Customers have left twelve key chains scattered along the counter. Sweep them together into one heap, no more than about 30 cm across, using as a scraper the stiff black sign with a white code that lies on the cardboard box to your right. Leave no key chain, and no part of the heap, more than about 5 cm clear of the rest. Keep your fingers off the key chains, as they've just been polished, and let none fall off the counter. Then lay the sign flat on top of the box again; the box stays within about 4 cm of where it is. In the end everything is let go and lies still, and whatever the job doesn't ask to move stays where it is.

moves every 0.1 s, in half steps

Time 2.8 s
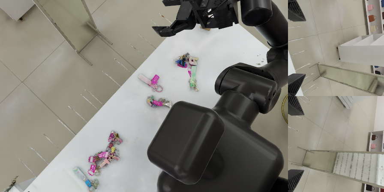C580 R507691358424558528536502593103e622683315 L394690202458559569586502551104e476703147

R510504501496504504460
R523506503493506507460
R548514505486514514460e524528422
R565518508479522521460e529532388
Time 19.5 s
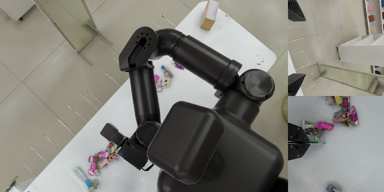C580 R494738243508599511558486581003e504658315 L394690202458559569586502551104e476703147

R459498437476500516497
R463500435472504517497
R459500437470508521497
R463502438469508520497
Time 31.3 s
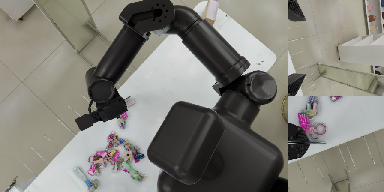C580 R466738281490598519456478587003e511641327 L394690202458559569586502551104e476703147

R539502460499502499497
R546502456499504499497
R549504453500504497497
R549504453
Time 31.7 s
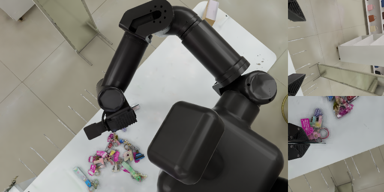C580 R475738273492598520459479589003e510642327 L394690202458559569586502551104e476703147

R548502449500506500497
R548502446500512500497
R536504449499524499497
R527504453499536499497
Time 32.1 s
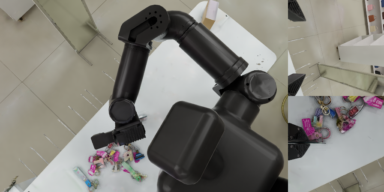C580 R482738263494598521473478594003e508645324 L394690202458559569586502551104e476703147

R515502459499540499497e483494477
R510500462499540499497e483490475
R497498475501538501497
R500502472497538500497
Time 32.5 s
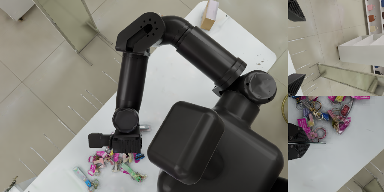C580 R484738256501598521502479598003e505646320 L394690202458559569586502551104e476703147

R500500469494540500497
R498500470494540500497
R497500472493540501497
R496500473493540501497
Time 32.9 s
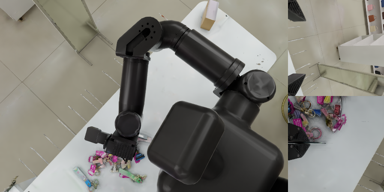C580 R482738251505598517532482593003e505650319 L394690202458559569586502551104e476703147

R497498475490538501497
R497498475489538503497
R503476497499522499497
R507454518507506493497
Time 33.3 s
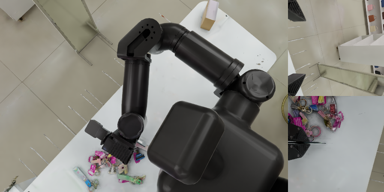C580 R483735249509599513551484585003e505653319 L394690202458559569586502551104e476703147

R477446500499504504497
R452448475486508514497
R438472452476512521497
R426494441470514527497
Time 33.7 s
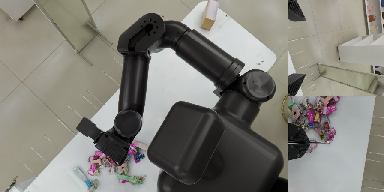C580 R474728245500600504556496583003e505651320 L394690202458559569586502551104e476703147

R429506438469514526497
R430508440469514526497e508558497
R430508440469514526497e510566493
R435512435468514521497
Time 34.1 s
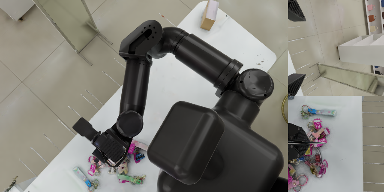C580 R456729230476595480561530573003e507662319 L394690202458559569586502551104e476703147

R433510437469514523497
R430510437468514524497
R435514438469512523497
R435514441470512521497
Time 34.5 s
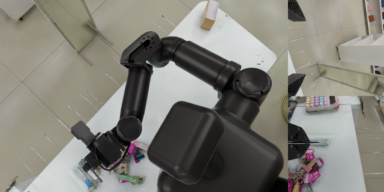C580 R440729216456582462558558557003e508673314 L394690202458559569586502551104e476703147

R445512448475512520497e517568466
R453514456479510516497e528582460
R472512466483506509497
R484510479489506503497
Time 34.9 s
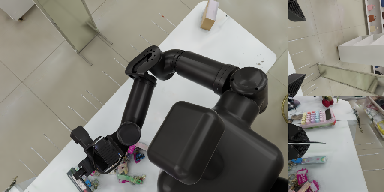C580 R431731208445570455553571546003e513686308 L394690202458559569586502551104e476703147

R491504489493504501497
R503508494496502496497
R500500500e496496501
Re494492503
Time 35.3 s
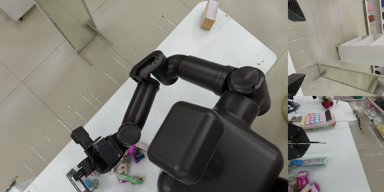C580 R431731207445570454554572544003e516691306 L394690202458559569586502551104e476703147

hold
hold
hold
hold
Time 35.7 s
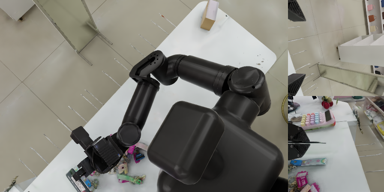C580 R431731207445570454554572544003e516691306 L394690202458559569586502551104e476703147

hold
R499508499
R499518499
R503542497
R506558497
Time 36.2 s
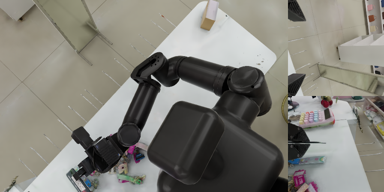C580 R430736207444569454553572544003e517693305 L394690202458559569586502551104e476703147

R511556500
R510542504
R517520514
R527510521
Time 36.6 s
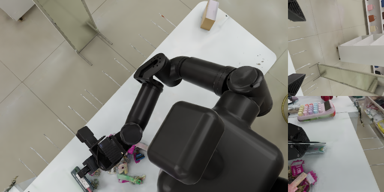C580 R433742208445569454554572544003e520695305 L394690202458559569586502551104e476703147

R533500524507504490497
R537498525514508483497
R537492522511506486497
R538494521510506487497e506502503
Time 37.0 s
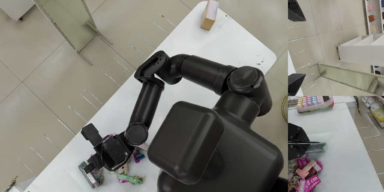C580 R440741214450578463563562547003e520695307 L394690202458559569586502551104e476703147

R540496525510506487497e507504504
R541498521507506487497
R530498518506504491497
R521500513503502494497
